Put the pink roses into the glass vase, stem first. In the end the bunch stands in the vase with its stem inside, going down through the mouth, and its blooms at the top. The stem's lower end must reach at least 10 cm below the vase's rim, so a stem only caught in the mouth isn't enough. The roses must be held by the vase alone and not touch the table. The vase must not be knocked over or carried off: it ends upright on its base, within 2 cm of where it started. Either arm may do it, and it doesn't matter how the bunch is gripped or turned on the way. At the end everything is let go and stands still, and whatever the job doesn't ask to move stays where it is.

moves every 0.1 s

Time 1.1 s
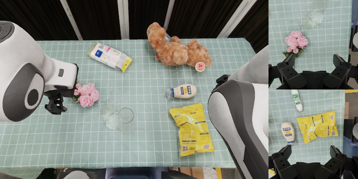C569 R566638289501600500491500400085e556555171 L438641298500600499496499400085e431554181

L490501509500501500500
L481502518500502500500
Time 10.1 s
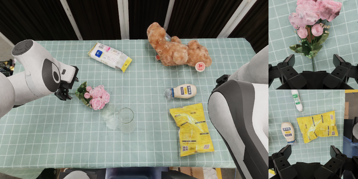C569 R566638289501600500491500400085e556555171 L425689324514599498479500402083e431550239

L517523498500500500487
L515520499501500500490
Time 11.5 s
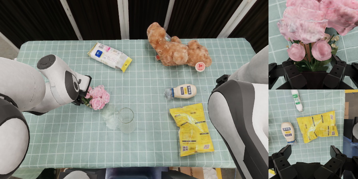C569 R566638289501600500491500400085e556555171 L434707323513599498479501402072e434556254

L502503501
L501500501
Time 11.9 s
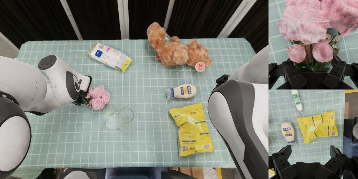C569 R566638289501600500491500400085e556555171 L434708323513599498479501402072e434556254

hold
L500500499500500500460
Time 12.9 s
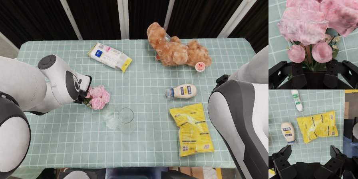C569 R566638289501600500491500400085e556555171 L435708323514599498479501402044e434556254

hold
hold
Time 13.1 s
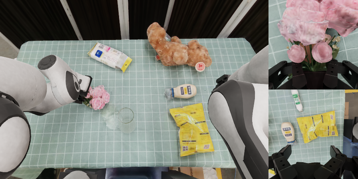C569 R566638289501600500491500400085e556555171 L435708323514599498479501402044e434556254

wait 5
L499488499499501499490
L499476499499501498490
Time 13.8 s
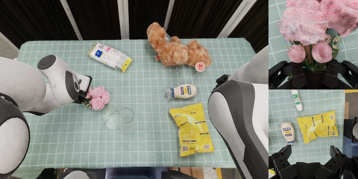C569 R566638289501600500491500400085e556555171 L434706323514599498479501402044e434555252

L500454497499502493490
L501442495498503489490
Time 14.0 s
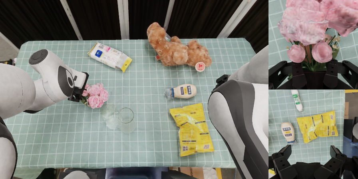C569 R566638289501600500491500400085e556555171 L435696322520598497477501403044e433551244

L503438492497503487490
L504440493497503487490
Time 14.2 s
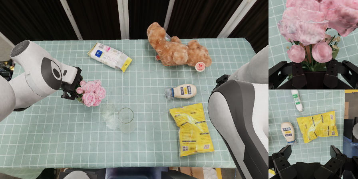C569 R566638289501600500491500400085e556555171 L435683320529596494476502403044e432548234

L509442491497503487490
L510442490497504487490
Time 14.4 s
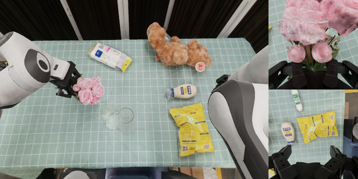C569 R566638289501600500491500400085e556555171 L437671319538592492473502404044e431547226

L512441488497504486490
L514442487497503486490
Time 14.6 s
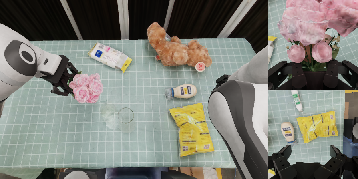C569 R566638289501600500491500400085e556555171 L440659316547588489471503404044e431547219

L516444485496504486490
L518444484496504486490
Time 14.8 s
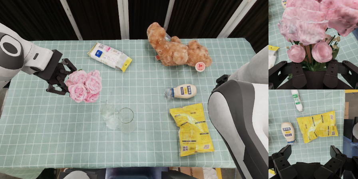C569 R566638289501600500491500400085e556555171 L443648313555582485469504405044e431547215

L521445484495504485490
L522447483495504484490
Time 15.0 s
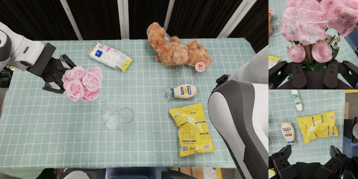C569 R566638289501600500491500400085e556555171 L448637309563575481467504406044e431547212

L526449480494505483490
L528450480494505483490
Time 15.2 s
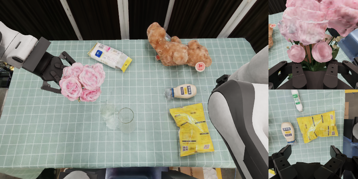C569 R566638289501600500491500400085e556555171 L453627305572565476464505407044e430547210

L531452478494505482490
L533454477493505481490
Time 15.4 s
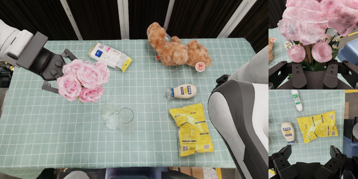C569 R566638289501600500491500400085e556555171 L460617301579554470461506408044e430547209

L537460476491505479490
L540464476490506479490
